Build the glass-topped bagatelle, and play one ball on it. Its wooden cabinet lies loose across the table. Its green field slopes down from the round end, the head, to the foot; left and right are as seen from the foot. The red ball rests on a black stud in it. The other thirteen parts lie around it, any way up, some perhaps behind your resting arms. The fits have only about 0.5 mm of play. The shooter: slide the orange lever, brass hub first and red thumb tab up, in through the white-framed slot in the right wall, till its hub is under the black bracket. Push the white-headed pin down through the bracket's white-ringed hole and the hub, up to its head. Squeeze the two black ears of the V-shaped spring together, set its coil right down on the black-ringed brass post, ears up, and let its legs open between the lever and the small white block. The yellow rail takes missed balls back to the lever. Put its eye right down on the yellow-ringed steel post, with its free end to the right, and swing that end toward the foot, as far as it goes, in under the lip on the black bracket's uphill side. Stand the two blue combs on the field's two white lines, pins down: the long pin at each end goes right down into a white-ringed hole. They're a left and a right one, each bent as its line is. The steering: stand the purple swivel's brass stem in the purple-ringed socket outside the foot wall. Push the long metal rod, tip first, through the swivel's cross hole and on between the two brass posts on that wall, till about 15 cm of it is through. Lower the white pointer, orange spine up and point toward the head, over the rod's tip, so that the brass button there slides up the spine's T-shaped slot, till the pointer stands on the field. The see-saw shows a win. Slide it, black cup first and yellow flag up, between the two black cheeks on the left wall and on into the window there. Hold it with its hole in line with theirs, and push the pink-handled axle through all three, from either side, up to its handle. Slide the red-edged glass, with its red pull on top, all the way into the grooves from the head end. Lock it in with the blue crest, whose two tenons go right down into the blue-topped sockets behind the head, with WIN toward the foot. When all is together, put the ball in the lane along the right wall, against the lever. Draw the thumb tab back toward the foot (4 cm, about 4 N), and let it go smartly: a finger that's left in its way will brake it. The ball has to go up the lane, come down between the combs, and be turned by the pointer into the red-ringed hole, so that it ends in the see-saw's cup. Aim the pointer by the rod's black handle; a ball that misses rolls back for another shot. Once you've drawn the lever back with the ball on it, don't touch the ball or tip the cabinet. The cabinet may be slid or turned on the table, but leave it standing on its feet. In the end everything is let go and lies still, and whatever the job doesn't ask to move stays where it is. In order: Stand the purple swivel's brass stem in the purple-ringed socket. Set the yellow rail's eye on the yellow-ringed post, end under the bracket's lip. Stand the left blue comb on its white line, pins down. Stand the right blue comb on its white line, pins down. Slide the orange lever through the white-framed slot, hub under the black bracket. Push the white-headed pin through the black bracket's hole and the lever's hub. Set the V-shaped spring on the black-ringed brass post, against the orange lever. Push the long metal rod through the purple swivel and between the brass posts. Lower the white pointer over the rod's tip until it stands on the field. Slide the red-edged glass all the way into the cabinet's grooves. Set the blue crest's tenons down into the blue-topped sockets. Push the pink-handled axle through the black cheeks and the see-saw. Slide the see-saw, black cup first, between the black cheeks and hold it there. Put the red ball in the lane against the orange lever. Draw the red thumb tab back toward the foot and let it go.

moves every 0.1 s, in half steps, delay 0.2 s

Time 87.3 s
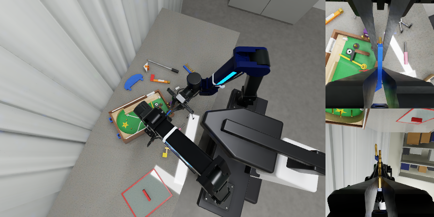C574 R508686297430506429571506430006 L505691294524592532572505431006

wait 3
R500500500500498500514
R500500500500498500512
R500500500500500500508
R496500506
R496500506
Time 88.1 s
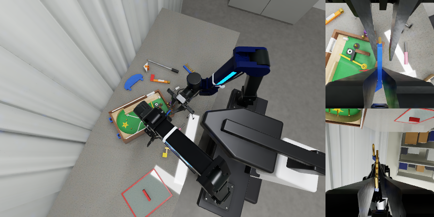C574 R508686296431506428573507432017 L505691294524592532573505431006

R496500506
R496500506
R496502506
R496502506
R495502504
R495502504
R495502504
R497500503
R497500503
R497500503
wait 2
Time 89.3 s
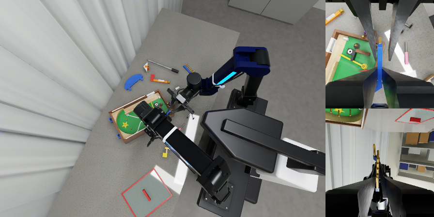C574 R508686296430506428572507431017 L505691294524592532573506431006

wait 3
R509500512
R519498520
R532498537501502497500
R537498545501502497500
R523500575502522488500
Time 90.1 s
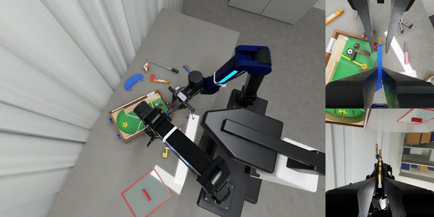C574 R510686300429506430570506429017 L505691294524592532573506431006

R509500598503538480500
R504506623505558468505 L491504499503514507496
R506516635504568462505 L483508500506530515496
R527524638505572457507 L470516499508552525496
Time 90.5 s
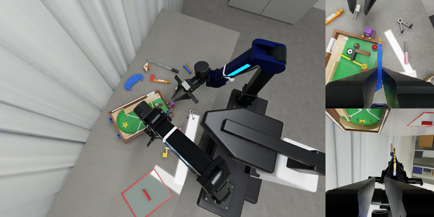C574 R513684316418513444556503417018 L504691294524592532572506430006

R544528637506574455505 L461522498509568533496
R568528628505572453507 L458526497508576536496
R587528620505570453500 L457524500508580536496
R596522602506562457500 L457524500508582536496
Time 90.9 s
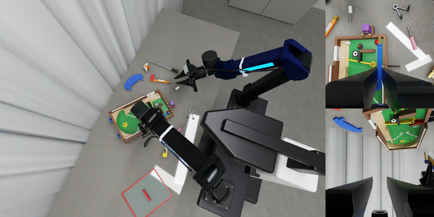C574 R518686342408537488512499401026 L499694294520593530543519412006

R598518584507556458500 L459524499505582535496
R570512552506538472500 L457524500505582535496
R542506529502522484500 L457524500504584533496
R515498511500510496500 L455524501502584532496
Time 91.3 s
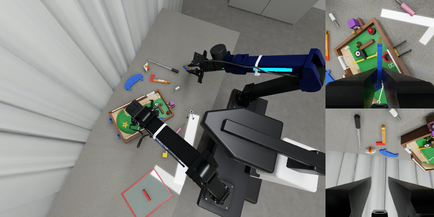C574 R535690360424560524474506404030 L491698294513596526491527404006

R504494505 L455524501502584532496
R497490503 L456524498498586529496
R496492501 L458524502500586528496
R496492501 L460524501498586527496
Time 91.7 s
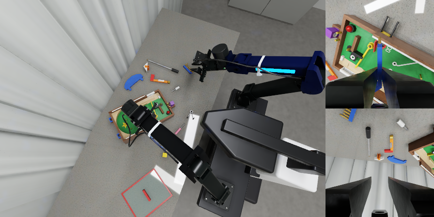C574 R539691363429564529468508406030 L482702294507598521439521423006

R496492501 L456524503497586525496
R496492501 L456524503494586524496
R496492501 L460526501492586523496
R496492501 L463528500493582520496
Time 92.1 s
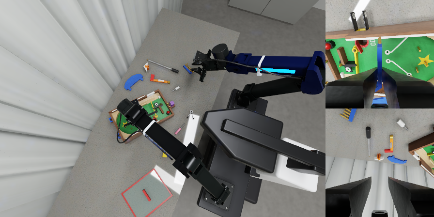C574 R539691363429564529468508406030 L474706294501599517406506466006

R496494501 L465530499492578518496
R498496501 L477538496494554511496
L488546492498534505496
L496550491501516502496
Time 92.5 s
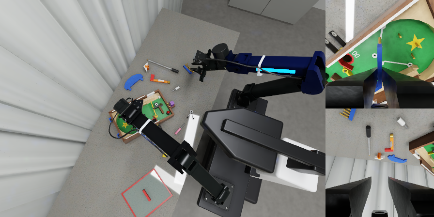C574 R539691363429564530468508406030 L467711294496599512401494514006

L499550492503506501496
L497530499
L496512506
L498502505
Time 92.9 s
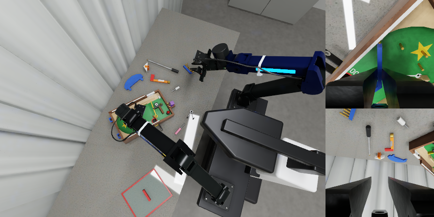C574 R539691363429563530468508406030 L467720291496599510403494524006

L500498504
L500498504
L500498506
L500498506
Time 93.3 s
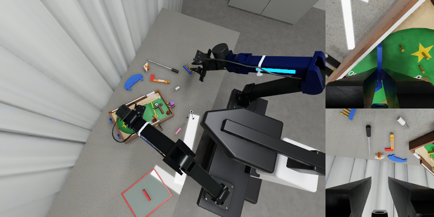C574 R539690363429563530468508406030 L467721291495599511403493524006

L500498506
L500498506
L500498506
L500498506
L500500504
L501500504
L501500504
L501498504
L501500504
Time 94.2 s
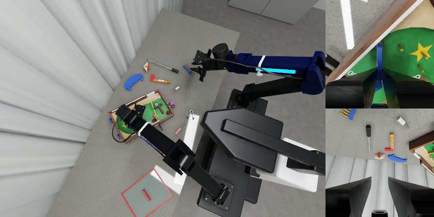C574 R539690363429563530468508406030 L466721291495599511403492524006

L501500504
L501498504
L501500504
L501500504
L501498504
L501500504
L501500504
L501498504
L501500504
L501500504
L501500504
L501498508
L503498512
L504502511
L507508506
L508512499
L509512494
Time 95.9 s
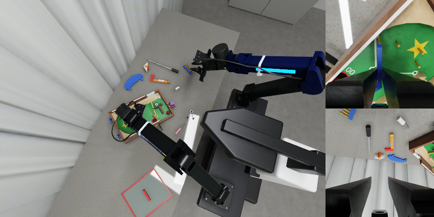C574 R539690363429563530468508406030 L466720292494599512404491525006

L507516495
L500512500
L497508503
L499512503
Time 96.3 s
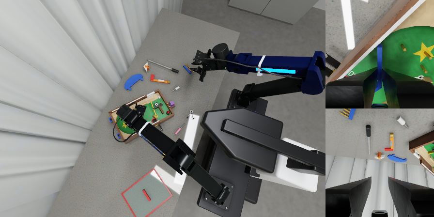C574 R539690363429563530468508406030 L467723291495599511403492525006

L501516502
L501516502
L498520501
L496524500
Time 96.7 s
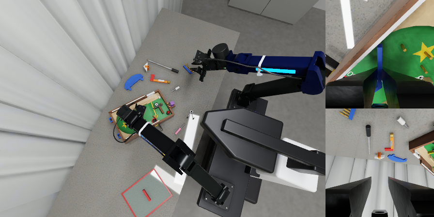C574 R539690363429563530468508406030 L467723292495599512403492525006

L496520500
L496520501
L496522501
L496522501
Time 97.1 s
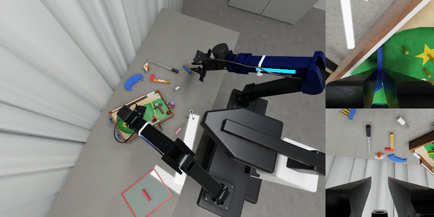C574 R539690363429563530468508406030 L467725291495599512403493525006

L496522501
L500500500
hold
hold
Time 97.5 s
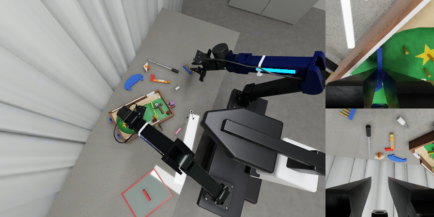C574 R539690363429563530468508406030 L467725291496599512403493525006

hold
L499504498499500498514
L500504500499500498508
hold
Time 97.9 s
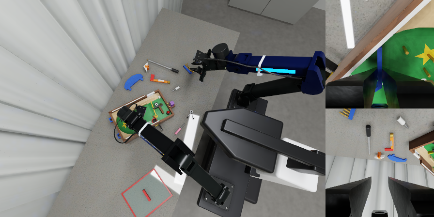C574 R539690363429563530468508406030 L467725291495599512403492525007

L503506497
L504506499
L504506499
L504506499
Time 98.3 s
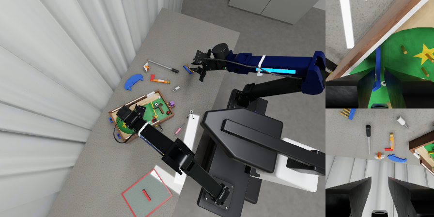C574 R539690363429563530468508406030 L467725291495599512403492525014

L504506499
L504506499
L504506499
L502504499
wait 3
R498512516490508491500 L502488499
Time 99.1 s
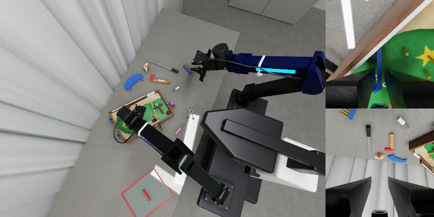C574 R539690363429563530468508406030 L467725291496599512403493525014

R495524532480518482500 L504474499
R498546555466532468500 L501452493503500501500
R502560570458542459500 L497432488
R507574572456544453509 L492428464511492506500
R512578568455544451509 L486436439518486508500
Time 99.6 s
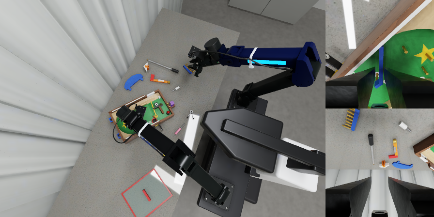C574 R537696370442577527456499410030 L467721290496599512403493525014

R520582561457538451511 L479436416526478516504
R525582557458534450507 L479434405530472522500
R529582546458528450507 L489434401532468526508
R533582539458524450500 L496434398533464528506
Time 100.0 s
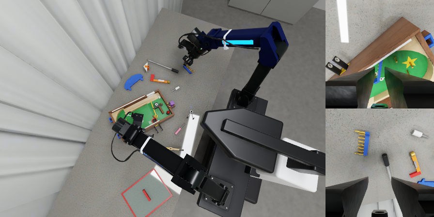C574 R536710385473595514434492426042 L466709275489597521402486513016

R535578523463516456500 L510440395533460530508
R535572512468508463500 L519442391532456532505
R526558500478504477500 L531448393533452534505
R521550494488502485500 L538452395534450536500
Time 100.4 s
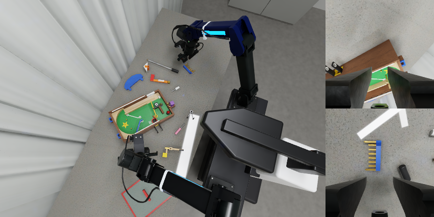C574 R539726393500600492423495437048 L469698252466588532406470484026

R515530494494500491500 L540462405533450534500
R511520496498500494500 L539466414531452535500
R510510498 L525474445523468525500
R511508496498500494500 L509478473514482518500
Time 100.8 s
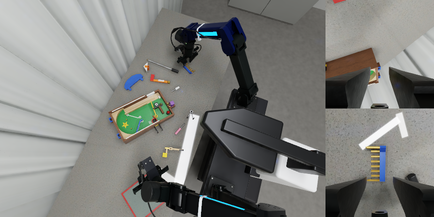C574 R541733393506599485422496438048 L479693230440573532424459449029

R511506496496500495500 L500484494508492510500
R511506496496500495500 L497488499505496507500
R513506495498500494500 L496488500502498506500
R511504496498498494500 L496488500
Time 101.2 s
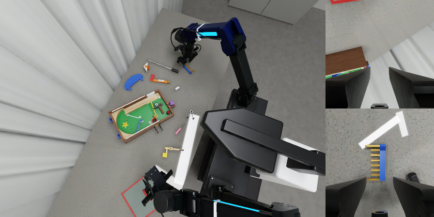C574 R541734393506599486422496438048 L482691225431566529434458438029

R511504496498500494500 L496490501
R511504496498500494500 L496490501
R511504496498500494500 L496490500
R511504496498500494500 L496490500
R511504496498500494500 L496490500
R511504496498500494500 L496490500
R509504496 L496490500
R506502498 L498492501
L498496501
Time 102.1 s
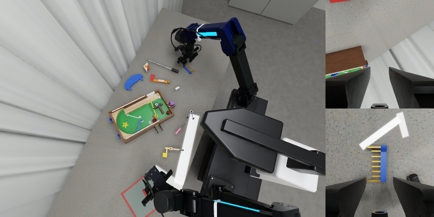C574 R541734393507599485422497438048 L482690225430565529435458437029

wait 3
R502506499
R503512497
R503516497
R503518497
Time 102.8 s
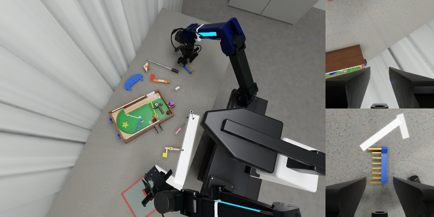C574 R542735393508599485421497438048 L481690225429564530435457437029

R501518497
R503518497
R503514497
R501514497
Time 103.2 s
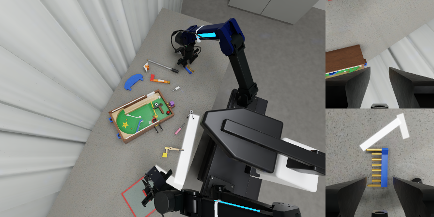C574 R542738392508598485421497438048 L481690225429564530435457437029

R501516497
R503518497
R501514497
R501510497
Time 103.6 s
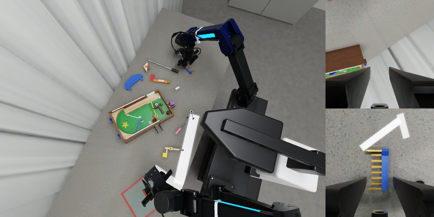C574 R543740392508598485421497438048 L481690225429564530435457437029

R501510497
R502508499
R502506499
hold
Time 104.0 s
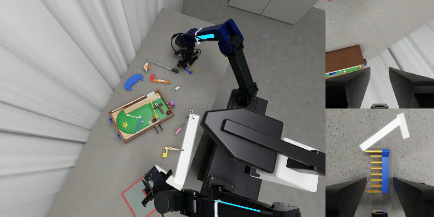C574 R543742392508599485421497438048 L481690225429564529435457437029

hold
R501502497497500499460
R501502497497500499460
R502500499498500501467
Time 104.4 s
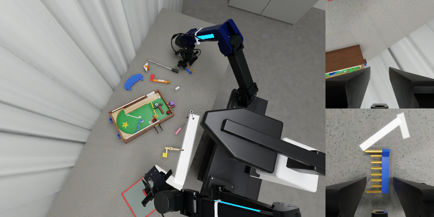C574 R543742392508598485421497438041 L481690225429564529435457437029

R500500500500500500470
R500500500500500500470
R500500500500500500470
R500496500
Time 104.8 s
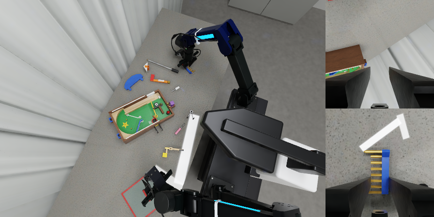C574 R543742392509598484421497438031 L481690225429564529435457437029

R500492500
R500492500
R500494500
R498494501
R498494501
R498496501
R500496500
R498496501
R498496501
R498496501
R498496501
R498496501
R498496501
R498496501
R498496501
R498496501
R500496500
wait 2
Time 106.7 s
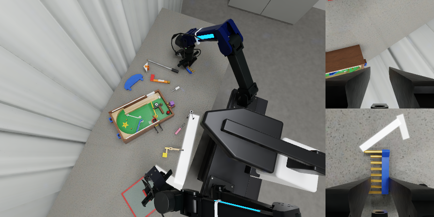C574 R543742391509598484421497438031 L481690225429564529435457437029

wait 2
R499486498 L492496529503508490500
R500474500 L484492558505514481500
R494452490500500504490 L478484597510520466500
R486440482501502508490 L480482622512522454500
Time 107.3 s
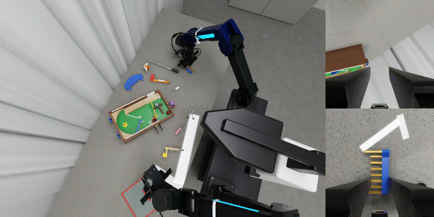C574 R543740391509598484421497439031 L480689228432566532432460439029

R465432449500508522490 L492484637512518448500
R445432421498512533490 L504486639509512447500
R427432402494514545490 L521486638506506444493
R417432400492516550490 L530484634503500443493
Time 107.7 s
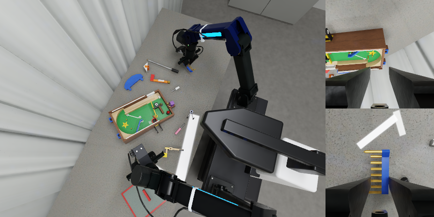C574 R540728386500599485420492441031 L474685252456578544417483447029

R416434398487514553490 L547484628497492443494
R414434397484512552490 L556482620493486445500
R413436395477506550490 L563484604489482451500
R412436393475504551490 L563490589486478454500
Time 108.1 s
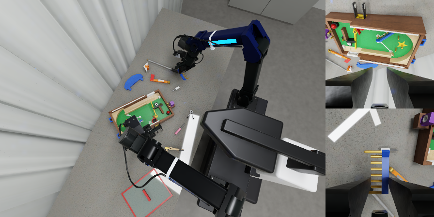C574 R527715366470594481422465449031 L478680280483588545416511447022

R413440390470498549490 L547510559489482466500
R411440389465494548490 L530528533492486480500
R412440387462490545490 L511526513494492490500
R414440386461486543490 L500516506
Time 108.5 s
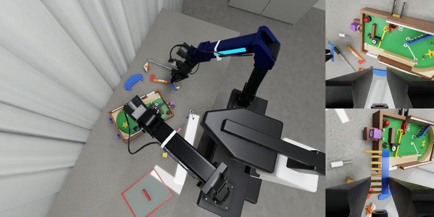C574 R512705344445577467435436459031 L487679297500592540426527438021

R415444383460478540490 L499508503
R417448383456474537490 L500506500
R422452391459470532490 L500504500
R427452398462468530490 L500504500
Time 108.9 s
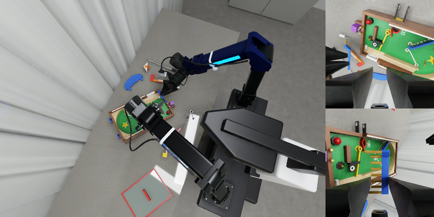C574 R498697322435551444456415473031 L488681298502592538429528435021

R452464433477478522490 L500504500
R475474458487486516490 L500504500
R486482486494494511490 L500504500
R493486494497496510490 L500504500
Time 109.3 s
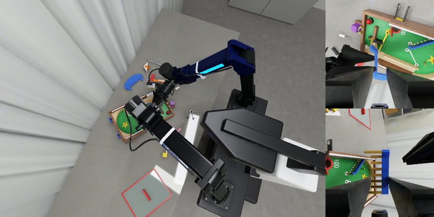C574 R487692306439530426469406486031 L488681298502592538429528435021

R496488495499496507490 L500504500
R496490495500496506490 L499504498
R497490497500496506490
R499492496500496506490
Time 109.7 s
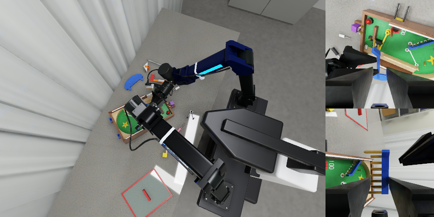C574 R486691305440528425471405488031 L488682298502592538429528435021

R499492496500496506490
R499492496500496506490
R499492496501496508490
R497492497501496508490
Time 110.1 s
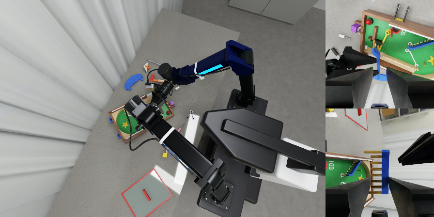C574 R486691305440528425471405488031 L488682298502593538429528435021

R497490497501496508490
R497490497501496508490
R497490497501496508490
R499490496501496508490
R499492496501498508490
R497494497500498506490
R499494496
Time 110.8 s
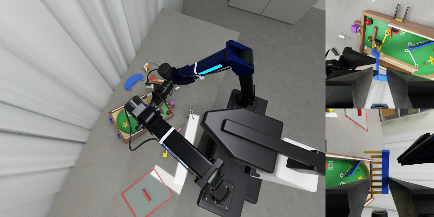C574 R486690305440528425472405488031 L488682297502593538429528435021

R499496498
R499496496
R499496496
R499496498
R499494498
R499494496
R499496498
R499494498
R499494498 L500510506
R499494496 L501520513502502499500
R499494496 L501526514
R499494498 L501524514
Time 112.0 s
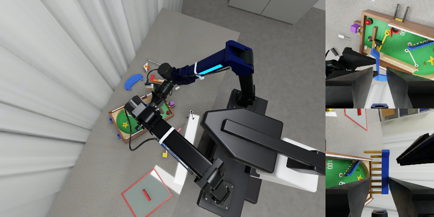C574 R486690305440527425472405488031 L488683298502593538429528436021

R499494498 L503518514
R499494498 L503516512
R499496498 L504516509
R499494496 L504516509
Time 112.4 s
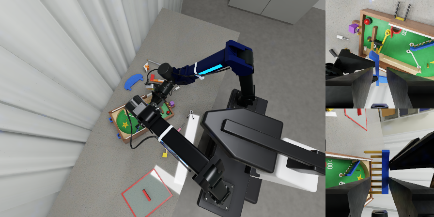C574 R486690305440527425472405488031 L488687300502593538428528436021

R499496498 L503512507
R499496498 L503510507
R499496498 L502512506
R497496499 L502510506
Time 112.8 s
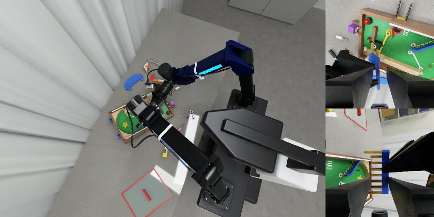C574 R486690305440527425472405488031 L488689301502592538428528436021

R497496499 L501506504
R499496498 L503502503
L503502503
L503502503
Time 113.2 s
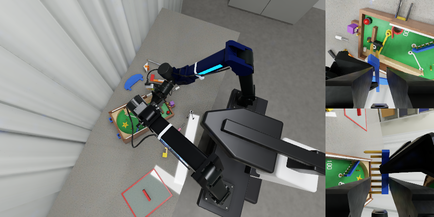C574 R486690305440527425473405488031 L488690301503592538428528436021

L503502503
hold
hold
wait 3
L500498500501500497480
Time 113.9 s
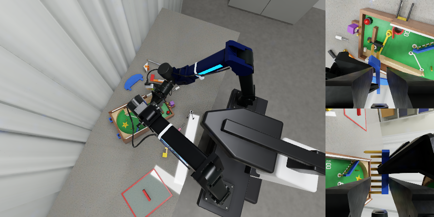C574 R486690305440526425474404488031 L488690301503592538428528436021

L500498500501500497480
L499500498500500500493
hold
hold
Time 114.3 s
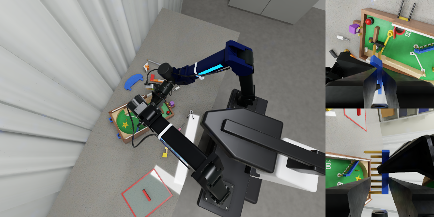C574 R486690305440526424474404487031 L488690302503592539429529436006

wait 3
R500500500500500500514
R500500500500500500512
R500500500500500500509
hold
hold
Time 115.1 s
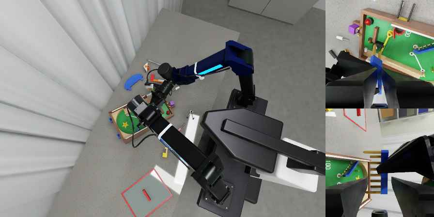C574 R486690305440526424474404488042 L488691301503592538429529436006

hold
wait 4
R506498510
R514494518
R527492535
